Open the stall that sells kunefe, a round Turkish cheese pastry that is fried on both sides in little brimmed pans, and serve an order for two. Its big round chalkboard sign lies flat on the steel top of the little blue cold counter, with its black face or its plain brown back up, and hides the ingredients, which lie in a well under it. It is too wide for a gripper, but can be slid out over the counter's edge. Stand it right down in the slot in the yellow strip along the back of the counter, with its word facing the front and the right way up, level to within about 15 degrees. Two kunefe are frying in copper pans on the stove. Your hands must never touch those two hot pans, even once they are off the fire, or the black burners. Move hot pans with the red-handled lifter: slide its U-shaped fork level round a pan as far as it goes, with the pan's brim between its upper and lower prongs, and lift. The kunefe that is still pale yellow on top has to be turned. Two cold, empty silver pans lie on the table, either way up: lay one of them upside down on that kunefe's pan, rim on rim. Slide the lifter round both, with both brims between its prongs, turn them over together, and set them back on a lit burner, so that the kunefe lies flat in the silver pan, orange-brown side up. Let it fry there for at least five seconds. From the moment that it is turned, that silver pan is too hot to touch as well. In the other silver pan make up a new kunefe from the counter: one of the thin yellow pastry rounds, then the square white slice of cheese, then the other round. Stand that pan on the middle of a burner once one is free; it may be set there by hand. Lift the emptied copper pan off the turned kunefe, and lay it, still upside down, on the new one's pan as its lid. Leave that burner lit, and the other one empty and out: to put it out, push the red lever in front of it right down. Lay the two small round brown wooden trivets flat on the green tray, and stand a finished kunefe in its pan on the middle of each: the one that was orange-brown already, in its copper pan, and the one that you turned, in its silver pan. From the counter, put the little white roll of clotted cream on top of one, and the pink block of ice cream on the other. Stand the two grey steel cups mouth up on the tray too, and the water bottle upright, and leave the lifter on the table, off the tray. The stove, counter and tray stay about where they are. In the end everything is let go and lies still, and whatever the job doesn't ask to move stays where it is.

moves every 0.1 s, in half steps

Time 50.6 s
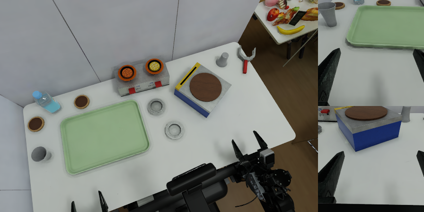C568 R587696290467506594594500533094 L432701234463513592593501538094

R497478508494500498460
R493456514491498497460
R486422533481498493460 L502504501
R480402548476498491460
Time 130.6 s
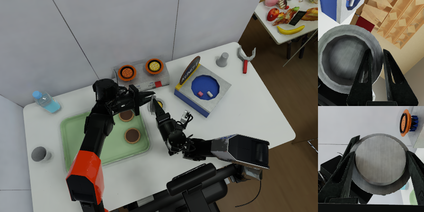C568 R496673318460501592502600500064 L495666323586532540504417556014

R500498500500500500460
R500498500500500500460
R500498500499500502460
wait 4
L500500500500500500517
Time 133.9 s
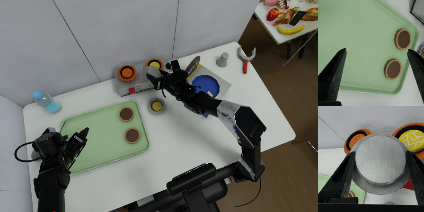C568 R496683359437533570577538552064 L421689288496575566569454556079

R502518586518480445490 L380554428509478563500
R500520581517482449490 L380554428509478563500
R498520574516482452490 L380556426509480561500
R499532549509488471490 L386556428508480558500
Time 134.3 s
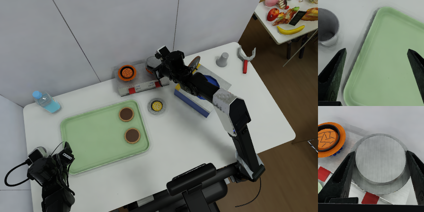C568 R496686373441546566576504565064 L397697276456557569576483562079

R499540525502496488490 L392558430507478556500
R500540506 L419556455503484537500
R499528502 L440560473499490521500
R498514499 L465548491496494505500
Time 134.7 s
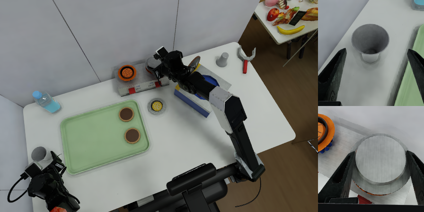C568 R496692375442548566576501566064 L382704269437540566573500569079

R498506499 L483536500494498498500
L496520500
L498508499
R501504498 L499506497
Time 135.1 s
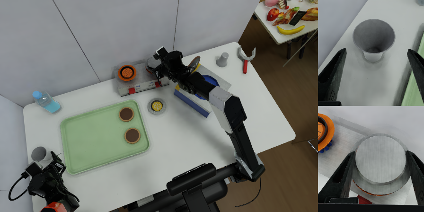C568 R496692375442548566576501566064 L381707269437542566572500569079

R501504498 L499504497
L499504497
hold
hold
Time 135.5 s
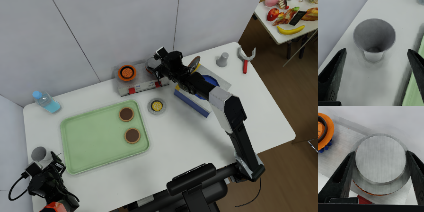C568 R496692375442548566575501566064 L381707269437542565572500569079

hold
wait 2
R499502497
R500504496
R500504496
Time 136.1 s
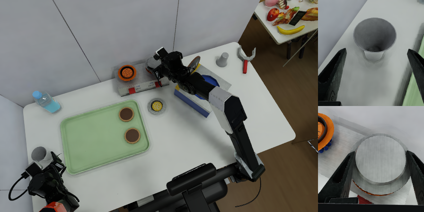C568 R496692375442547566576501565064 L381708269437542565572500569079

hold
hold
hold
R501502498500500500515
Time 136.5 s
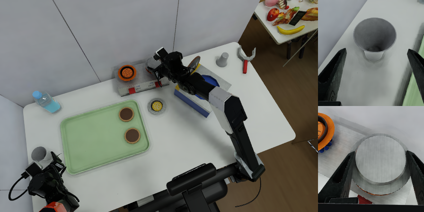C568 R496692375442547566576501565065 L381708269437542565572500569079

R501502498500500500515
R500502500498500499513
hold
hold
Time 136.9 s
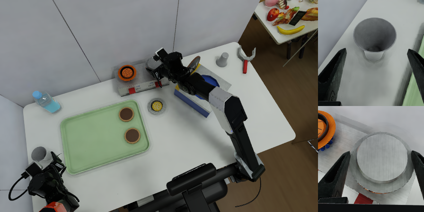C568 R496692374442548566575501566078 L381708269437542565572500569079

hold
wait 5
L494506504
L490514509
L479532518
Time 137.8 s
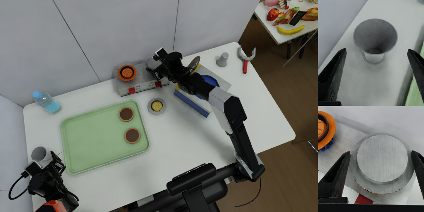C568 R496692374442548566575501566078 L379709270437541566572500569079

L469546525
L467554531
L469552531
L476536525
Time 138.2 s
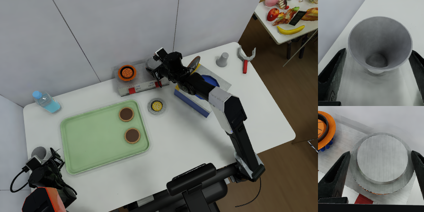C568 R496692374442548566575501566078 L374717275437542565572500569079

L483528517
L492512510
L496504505
L499498504
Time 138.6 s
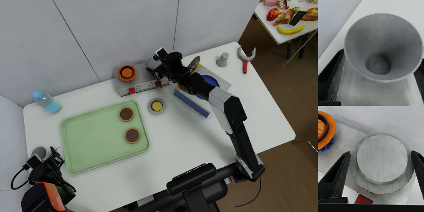C568 R496692375442548566575501566078 L372720276437543565572500569079

L499498504
L499498504
hold
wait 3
L500500500500500500460
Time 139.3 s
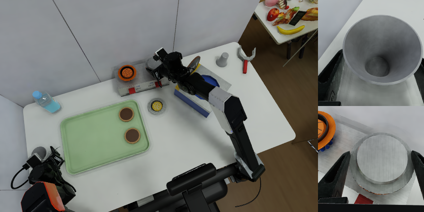C568 R496692375442548566575501566078 L372720277437543565572500569072

L500500500500500500460
L500500500500500500460
L500500500500500500460
L500500500500500500461
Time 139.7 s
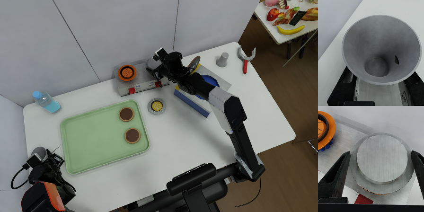C568 R496692375442548566575501566078 L372720277437543565572500569039

L500500500500500500461
L500500500500500500461
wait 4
R503484497 L500488500
R507468494 L500474500
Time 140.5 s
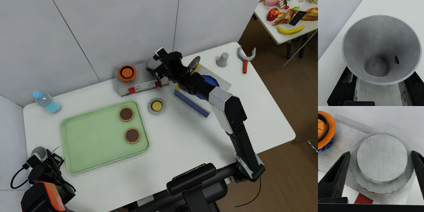C568 R496692374442549565575501566078 L372720277438544565572500569039

R520440497502502501500 L514456509502504501490
R533416497503506503500 L524438522504508501490
R565414515505514504500 L555438548505518504490
R587428530505520504500 L578446565505526504490
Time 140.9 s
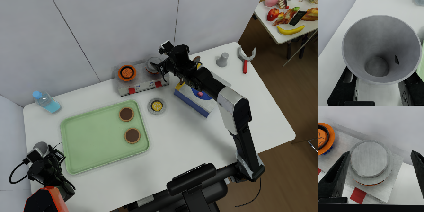C568 R504680376446548569579500562078 L379712282443544569577500563039

R606442541502524501500 L600464582504534501490
R610446543500526500500 L605472586502534501490
R620450540502528501500 L608484589502536501490
R628454539504530501500 L610492590502536501490
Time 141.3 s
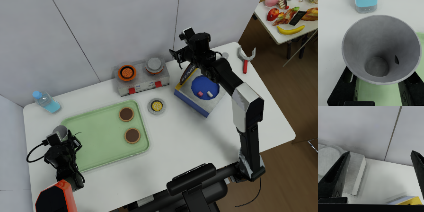C568 R526672385459548578588500547078 L399707299461543581590500543039

R641478529502532501500 L607510586502536501490
R645502522502532501500 L607526585500536500490
R643530510500530500500 L588534569497528501490
R640544503500530500500 L569530555497524501490
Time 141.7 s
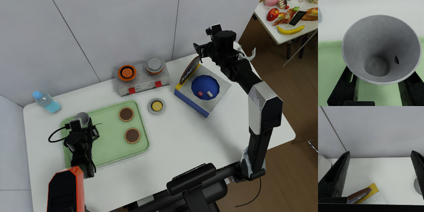C568 R553674390476547585596500527078 L418711314479543588597500523039

R638552496498530499500 L537536533500514500490
R642554497498532499500 L515540516
R644554498500532500500 L505538504
R644556498500530500500 L501532498
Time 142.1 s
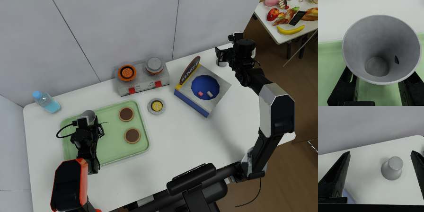C568 R581684390494547588600500507078 L421717318482542589598500520039

R642560497500530500500 L501514498
R639562498500532500500 L501504498
R630566499500530500500
R625572502497528501500
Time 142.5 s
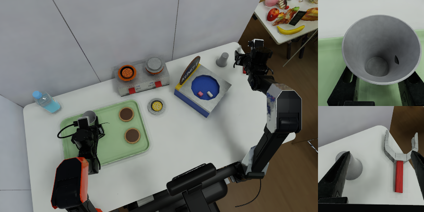C568 R607695391512545588599500487078 L421719317482542589598500520039

R592570504496522500500
R560560505496514500500
R523540506
R508528503
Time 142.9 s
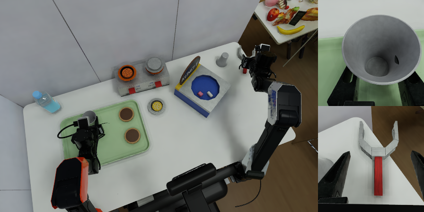C568 R618704392519547586598500478078 L421719317482542589598500520039

R502512501
R498506499
hold
hold
L500500500498500499527
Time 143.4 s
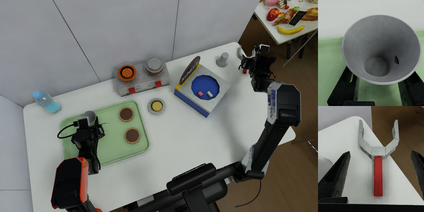C568 R618705392519547586598500478078 L421719317482542589598500520040

L500500500500500500527
L500500500500500500524
L499500502500500500506
hold
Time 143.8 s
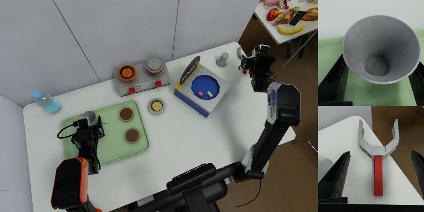C568 R618705392519547586598500478078 L421719317482543589598500520065

hold
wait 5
R501510503500500500466
R502522507500500500466
R503548514500500500479
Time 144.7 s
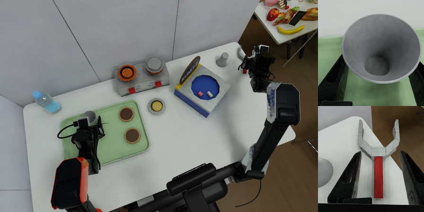C568 R618707393519546587598501478046 L421719317482543589598500520065

R506568519
R506580519
R505580517
R503558514
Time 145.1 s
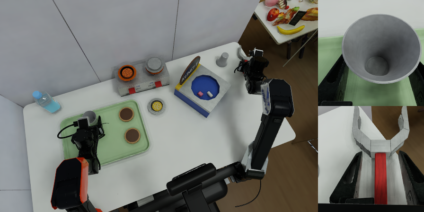C568 R619720397519546587598501478045 L421719317482543589598500520065

R503540510
R502516505
hold
hold
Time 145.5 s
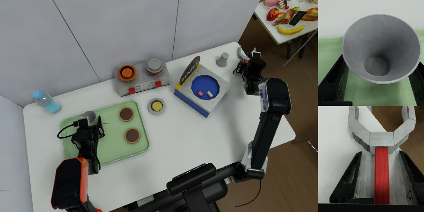C568 R619724397519547586598500478045 L421719317482543589598500520065

hold
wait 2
R500498500500500500460
R500498500500500500460
R500498500500500500469
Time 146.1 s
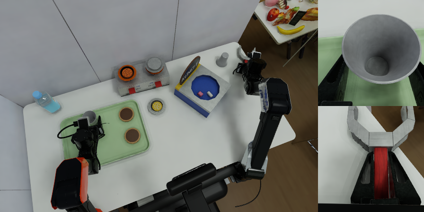C568 R619724397519547586598500478016 L421719317482543589598500520065

R500498500500500500485
R500498500500500500484
R499498502500500500484
hold
hold
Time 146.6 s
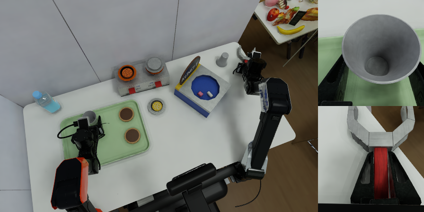C568 R619724397519547586598500478016 L421719317482543589598500520065

hold
hold
R500486500 L502490488500500500528
R500470500 L504480478500500500528
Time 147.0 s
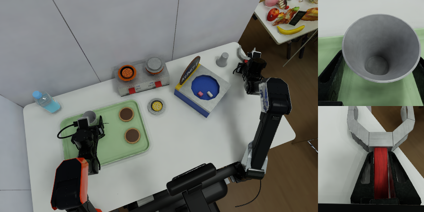C568 R619724397519548585598500478016 L421718316482543588598500520084

R493436489 L510454461502502501516
R489408477503496499490 L516438451504504500500
R476392444502490501490 L522420470513514499500
R465392417500486500490 L528414493520524497500
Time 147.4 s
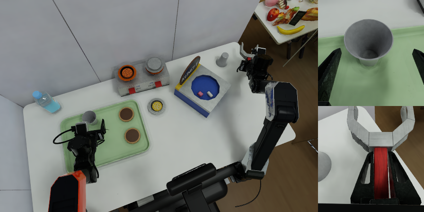C568 R616710390515550585598501482016 L426708310490540591599498512093

R452406395496484499490 L531410509525532496500
R441416389496480500490 L534404517527536497500
R420434387497474501490 L538408523529536498500
R411448390500470500490 L543420527527536497500
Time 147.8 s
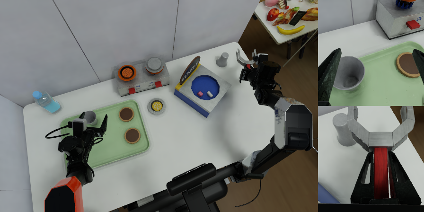C568 R604696370502553585600501497016 L435691313516524596599494485093

R400472401500468500490 L567448538529540496500
R399486409500468500490 L584470548532544495500
R392496411500464500490 L599502556526548493500
R387496407500462500490 L598516558522546493500
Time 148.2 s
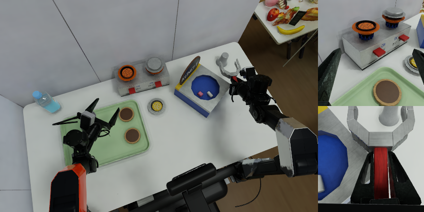C568 R583694353483553583598501520016 L451683322546502589589499454093

R384498406502462501490 L573518546517532495500
R383498408502462501490 L546518530510520495500
R380498415502462501490 L520512514503508497500
R375498422502462501490 L506506507
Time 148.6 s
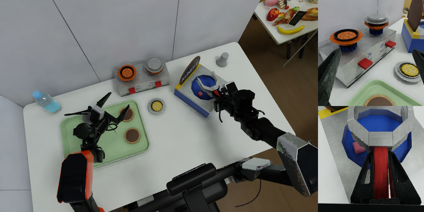C568 R560694336462553576590500544016 L459686327556496582582500443093

R369502432500462500490
R364504441500462500490
R360508457500462500490
R359510467500464500490
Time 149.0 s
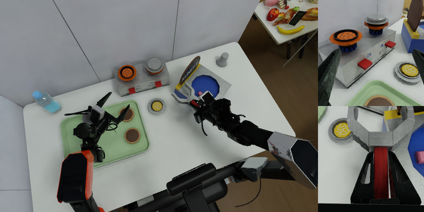C568 R534694325444552564576500566016 L459686327557495582582500443093

R360514493498470499490
R358514516498474499490
R367516553500482500490
R378520576501488498490
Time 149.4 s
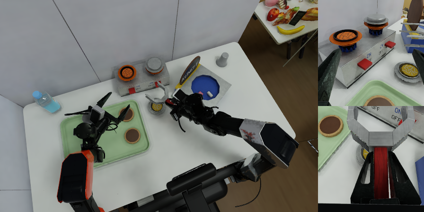C568 R508695330434552554564501577016 L459686327557495582582500443093

R404522580499494497490
R425518570
R446510553
R456504539
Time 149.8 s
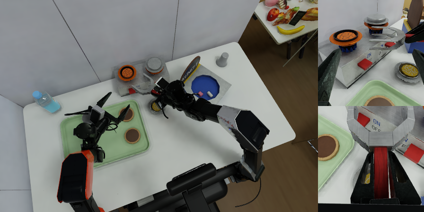C568 R494697342434553553563501578016 L459686327557495582582500443093

R464502529
R467504526
R476504519
R484504513
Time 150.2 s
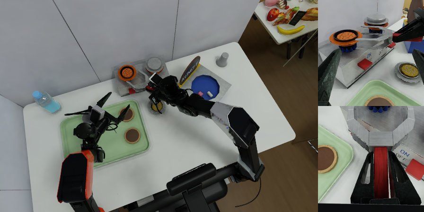C568 R489698346434553553563501578016 L459686327557495582582500443093

R493504506
R497500503
hold
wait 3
R497500503
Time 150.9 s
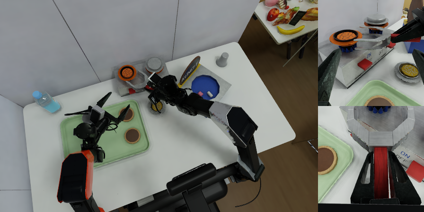C568 R488698346434553553563501578016 L459686327557495582582500443093

R494500504502500501490
R488504510
R482510515
R477510517
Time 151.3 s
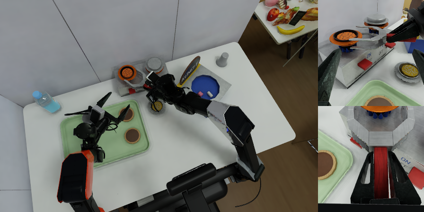C568 R486698348433552553563501578016 L459686327557495582582500443093

R477510517
R476504519
R476502519
R476500519
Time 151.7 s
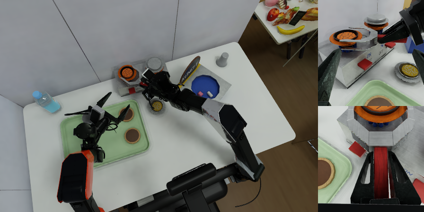C568 R482698352433552553563501578016 L459686327557495582582500443093

R476504519
R476504519
R476504519
R479498516
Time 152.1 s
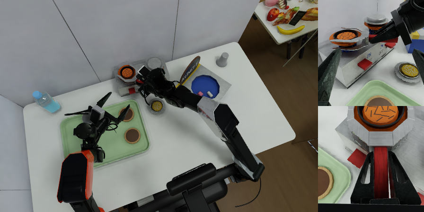C568 R477699355433552553563501578016 L459686327557495582582500443093

R482492513
R491494507
R495494502
R500500500
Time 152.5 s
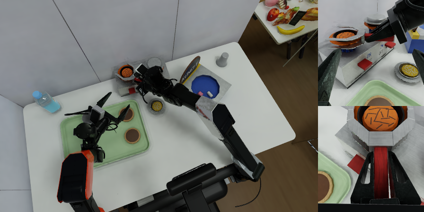C568 R476698357433552553563501578016 L459686327557495582582500443093

hold
R500496500 L489500483493492502500
R500494500 L479498464484484503500
R500484500 L453494425470468506500
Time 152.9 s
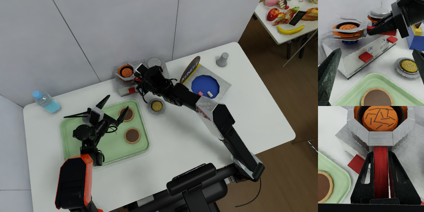C568 R476697356433553553563501578016 L456688323549504587587495451093

R500476500 L432488396460456509500
R496466492 L424482378458452510500
R495464483500504500490 L425478374460452511500
R489470449500510500490 L425482374459450513500
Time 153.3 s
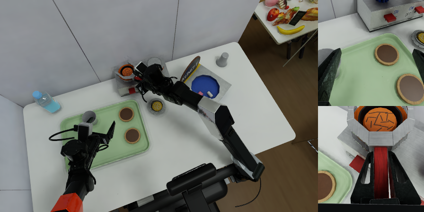C568 R476694355436554555565500576016 L441690302517537591598490486093

R481476412501514503490 L425486374459450513500
R477482385499514502490 L432486385464454512500
R479482379499516502490 L435492395466456511500
R482494387501518503490 L453496425476470506500
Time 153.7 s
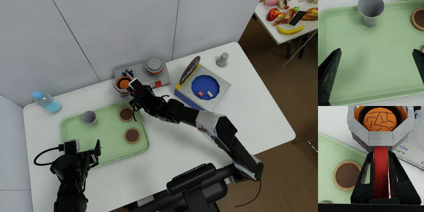C568 R473693335445555563575500566016 L428690281486561578598498519093

R483508389500518500490 L471498451484480503500
R485538407500518500490 L485498477493490502500
R488562423498518499490 L495500492
R490588434499518497490
